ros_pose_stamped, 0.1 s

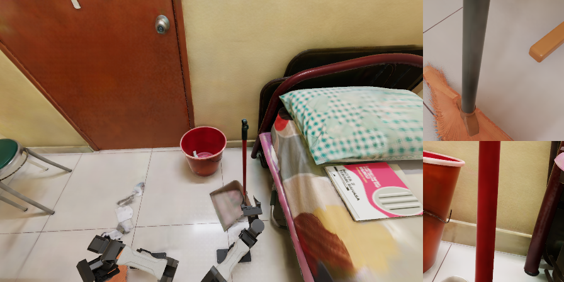R 263 -352 217, 100 3 5, 2 -98 20, 56. L -51 371 213, -53 54 -65, 71 70 0, 58. Camera -86 -115 1209, 62 -3 -78, -5 -100 0
right_pose: {position: {x: 0.2635, y: -0.3524, z: 0.2170}, orientation: {x: 0.685, y: 0.080, z: 0.721, w: 0.064}}
right_gripper: {position: 0.0559}
left_pose: {position: {x: -0.0515, y: 0.3713, z: 0.2133}, orientation: {x: -0.351, y: -0.838, z: -0.160, w: 0.385}}
left_gripper: {position: 0.0577}

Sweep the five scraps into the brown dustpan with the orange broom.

right_pose: {position: {x: 0.2573, y: -0.3510, z: 0.1989}, orientation: {x: 0.717, y: 0.045, z: 0.695, w: 0.029}}
right_gripper: {position: 0.0554}
left_pose: {position: {x: -0.0514, y: 0.3714, z: 0.2133}, orientation: {x: -0.351, y: -0.838, z: -0.160, w: 0.385}}
left_gripper: {position: 0.0579}
